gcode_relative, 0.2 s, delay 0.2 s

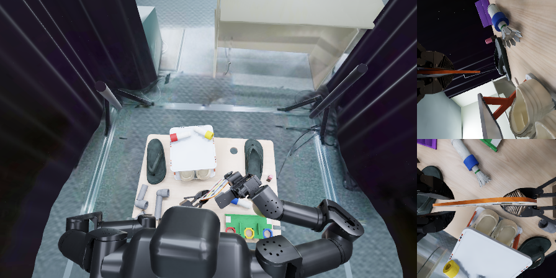R 335 -142 237, 35 20 -91, 69 60 40, 21. L 279 -45 187, 68 -73 -8, 69 60 40, 5. Camera 58 -46 1233, 44 1 -90, 5 -100 1

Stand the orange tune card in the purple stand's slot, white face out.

T1 G91 G1 X0.0 Y0.0 Z0.0 A0.0 B0.0 C0.0 S0.0
T2 G91 G1 X0.0 Y0.0 Z0.0 A0.0 B0.0 C0.0 S0.0
